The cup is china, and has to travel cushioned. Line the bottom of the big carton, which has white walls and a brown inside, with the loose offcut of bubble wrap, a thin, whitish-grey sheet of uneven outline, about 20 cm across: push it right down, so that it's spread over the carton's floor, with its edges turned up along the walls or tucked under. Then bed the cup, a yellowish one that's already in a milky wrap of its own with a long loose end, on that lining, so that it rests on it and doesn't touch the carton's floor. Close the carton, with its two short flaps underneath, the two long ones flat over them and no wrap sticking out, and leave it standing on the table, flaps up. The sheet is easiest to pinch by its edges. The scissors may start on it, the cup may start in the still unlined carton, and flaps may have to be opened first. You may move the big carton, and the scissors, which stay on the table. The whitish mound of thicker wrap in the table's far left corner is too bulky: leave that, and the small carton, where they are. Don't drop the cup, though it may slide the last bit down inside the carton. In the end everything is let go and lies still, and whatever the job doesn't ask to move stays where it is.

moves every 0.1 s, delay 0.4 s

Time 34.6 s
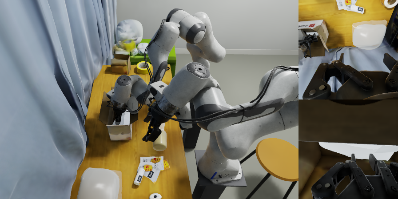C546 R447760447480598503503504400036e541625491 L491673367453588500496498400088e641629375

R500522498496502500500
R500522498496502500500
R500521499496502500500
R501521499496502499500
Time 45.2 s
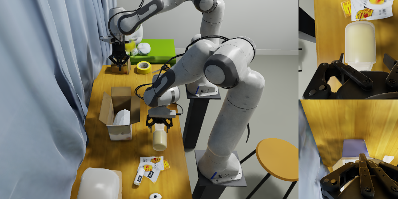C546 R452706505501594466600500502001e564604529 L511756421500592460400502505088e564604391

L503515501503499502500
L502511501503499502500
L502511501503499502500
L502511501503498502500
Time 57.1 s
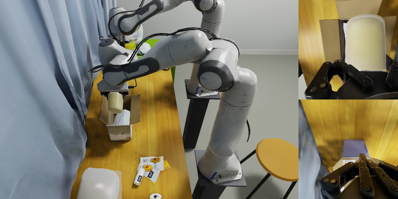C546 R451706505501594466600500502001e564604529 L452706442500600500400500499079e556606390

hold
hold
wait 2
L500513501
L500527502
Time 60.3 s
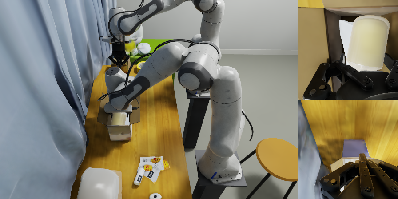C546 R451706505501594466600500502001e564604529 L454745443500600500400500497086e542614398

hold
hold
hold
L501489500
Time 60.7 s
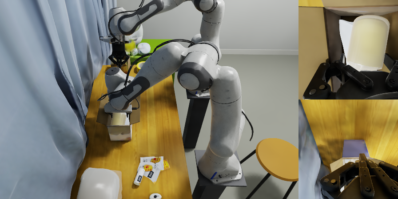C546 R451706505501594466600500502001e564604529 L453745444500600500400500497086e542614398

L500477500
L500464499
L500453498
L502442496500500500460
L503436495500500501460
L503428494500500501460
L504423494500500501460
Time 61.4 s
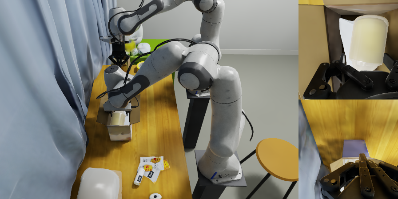C546 R451706505501594466600500502001e564604529 L453743444500600500400500497086e542614398

L504429493500500500465
L504438493500500500474
L504459493500500500484
L503477493499500501493
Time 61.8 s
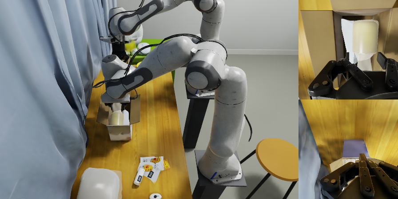C546 R451706505501594466600500502001e564604529 L452726445501600500400501497060e548610395

L503489493
L503493493
L503493494
L504493494
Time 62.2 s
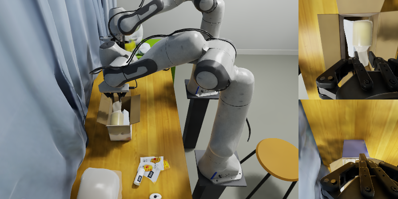C546 R451706505501594466600500502001e564604529 L453710445501600500400501498029e554607392

L503493495
L503494495
L503495496
L503498498
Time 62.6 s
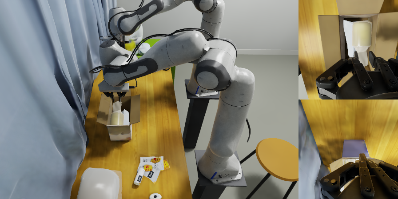C546 R451706505501594466600500502001e564604529 L453710445500600500400500497030e554607391

L503501499
L502502500
L501502500
hold
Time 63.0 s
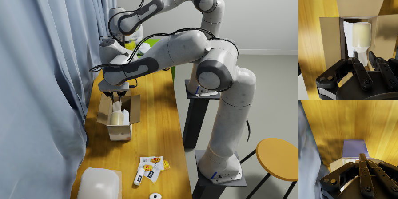C546 R451706505501594466600500502001e564604529 L453708444500600499400500497030e555607391

hold
hold
hold
hold
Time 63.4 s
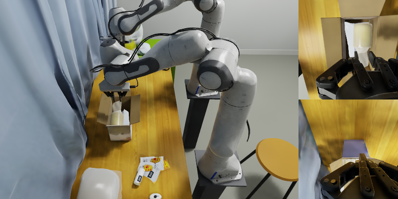C546 R451706505501594466600500502001e564604529 L454708443500600499400500497030e556606390

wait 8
R500511492
R499521483
R499537473500499500500 L500504486504500500470
R499549464499499500500 L501506472507500500470
R501556465 L503510450513500500473
R502557470 L505511435517500499482
R503536469 L508512425520500500492
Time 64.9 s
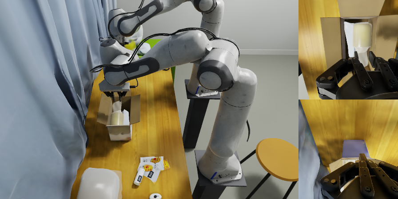C546 R451709503501594467600500503001e562604528 L453708443500600499400500497029e556606390

R503515464 L510511422521501501500
R504495456 L511514430521501502500
R503483449 L510517438520502502500
R503491448 L507528467514502502500
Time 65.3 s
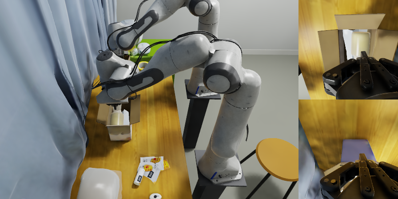C546 R451724493503594467600498503001e555607524 L452712429500600510400500495000e558605385

R503502449 L503539491509502502500
R504511456 L500532520504502501500
R502517462 L497523536502502501500
R500520473 L493506548
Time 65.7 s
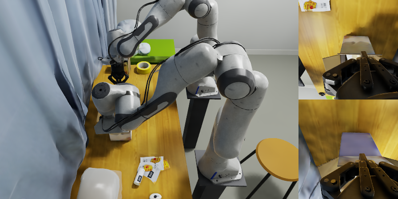C546 R451726481503594467600499505001e553608520 L454717405500596529400501495000e562603379

R498520482 L492492554
R497520489 L492496555
R497520492 L490505555
R497514494 L491513549
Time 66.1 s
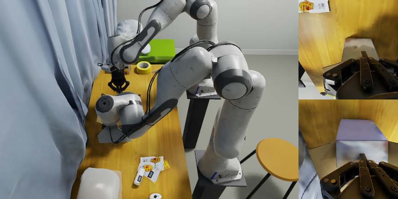C546 R453727469502594466600500506001e552609517 L456725405499595532400501496000e560604379

R498508495 L490519543502498499500
R498488499 L490521532502498498500
R498471503 L489522523502498499500
R499449514 L489522516
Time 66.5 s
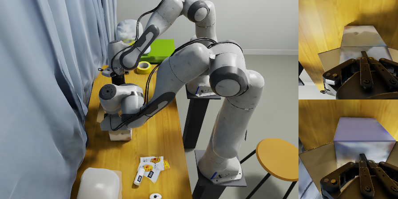C546 R453734465502594467600499504001e548611515 L456725422498595532400499498000e559604382

R504433526 L490522512
R509432548 L491516510
R513438565 L491509509
R516451577 L494490507502498500500
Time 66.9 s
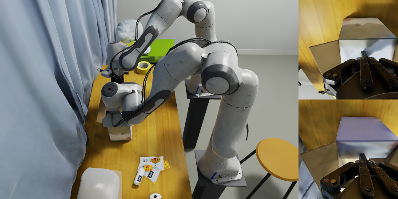C546 R451733465501594466600500504001e549611515 L456731430499595533400499497000e555606386

R519462582 L496474506502495500500
R521470581 L504451505502489500500
R522472578 L513434504502484499500
R521476565 L529437510501472502500
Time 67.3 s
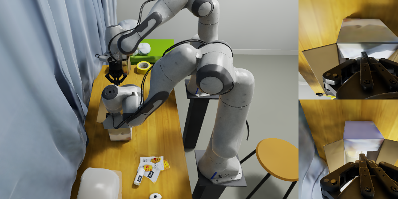C546 R449716474500594466600501504001e556607521 L456735431499595532400500496000e552607387

R520479553 L543449515500463505500
R518487531 L541470515500470505500
R515493514500497500500 L545485518500469506500
R513497503500497500500 L535494513500474505500
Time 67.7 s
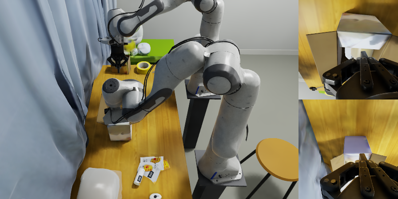C546 R450704502500594466600500501001e564604528 L454724432493594532401498483000e559605385

R513500500500497499500 L535497514499471505500
R513500500 L530497512499473505500
R512500500 L537495517499465508500
R510499500 L545493522499457510500
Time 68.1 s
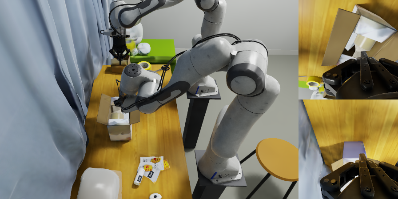C546 R452700513500594466600501501001e567603531 L463714437480594528410493457000e575602380

R508498500 L546492523499455511500e566513531
R505498500 L545492522498455511500e568518534
R503499500 L533492513498465509500e554516527
L519493502498476507500e539512518
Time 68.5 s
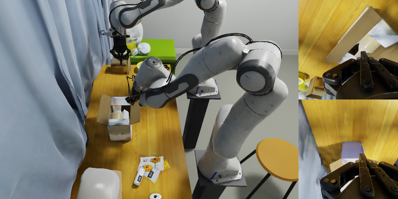C546 R454701513501594466600500503001e567603531 L474714444467593517429487431000e586602382

L506492494499486504500
R498501500 L498493492499492502500
R498501500 L496495494500495500500
R498501500 L498496498500497500500
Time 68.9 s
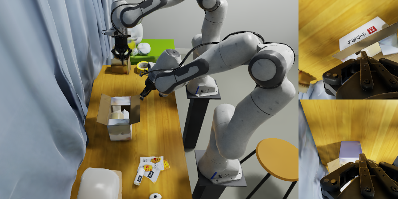C546 R456700513502594466600500504001e569603532 L487714452456590503457482412000e599605389

R498501500 L499496500
R498501500 L500496502
R498501500 L500496502
R498501500 L500496503
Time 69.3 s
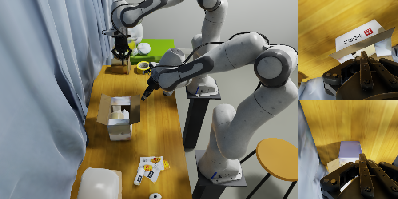C546 R456700513502594466600500504001e569603532 L487713450453588499465480409000e604606390

R498501500 L499497503
R498501500 L500498502
R498501500
R498500500
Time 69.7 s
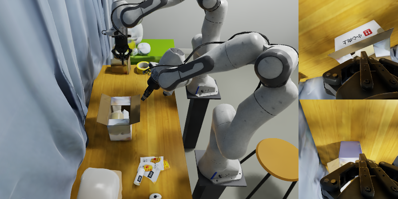C546 R456700513502594466600500504001e569603532 L487712449453588498466480408000e604606390

R498500500
R498500500
R498500500
R498500500
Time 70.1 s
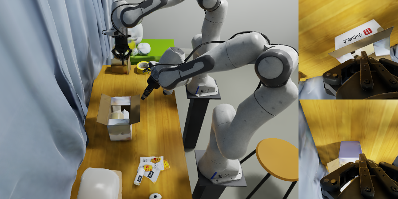C546 R456700513502594466600500504001e569603532 L487712450453588498466480408000e605606390

R498499500
R497499500
R497499500
R498499500
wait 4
L503512500
L506523500
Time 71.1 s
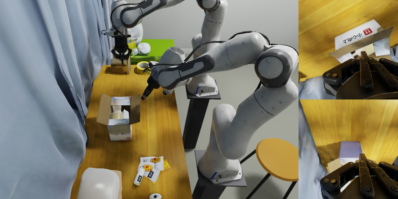C546 R455700513502594466600500504001e569603532 L487712450453588498466480408000e604606391

L509541499
L509554499
L501558499
L493556500
L487547502
L484539504504500499500
L487524506504501499500
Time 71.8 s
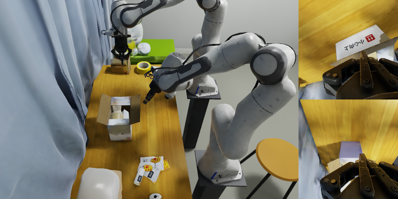C546 R455700513502594466600500504001e569603532 L490722449453588496466478409000e601606394

L491511509504501500500
L486492510504501500500
L481479509503500501500
L473467507503500496500
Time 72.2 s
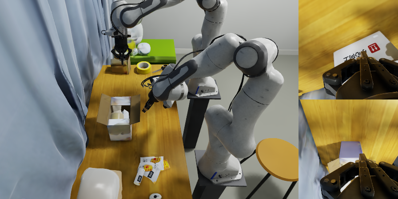C546 R455700513502594466600500504001e569603532 L488736447453588495466477409000e591607403

L470461505502501490500
L464465505502502489500
L460474506503502489500
L457495505503502492500
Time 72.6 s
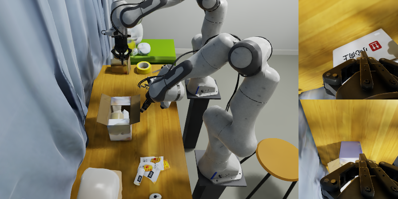C546 R455700513502594466600500504001e569603532 L484735448453588496467479408000e587606403

L455511506503502494500
L458520506503502495500
L462522508504501495500
L474520511506500496500
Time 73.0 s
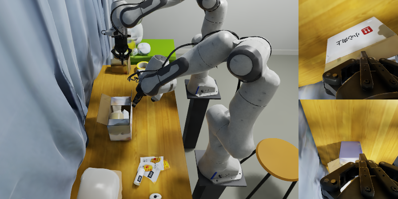C546 R455700513502594466600500504001e569603532 L474724447458591496466480408000e583604396

L483518512505499497500
L492517511504499498500
L496516509503500499500
L498511509
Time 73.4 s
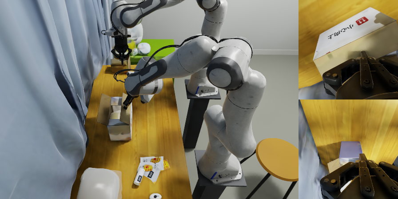C546 R455700513502594466600500504001e569603532 L461727446461592495464480409000e563604388

L499507507
L499494506504500494500
L497481506505500489500
L487460505508501482500
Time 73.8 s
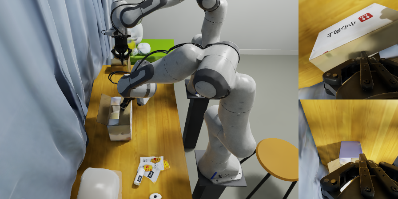C546 R455700513502594466600500504001e569603532 L458731447462592497464482409000e552607383

L476443503509503478500
L455448500506503482500
L438461501503503486500e444526476
L428481506502503488500
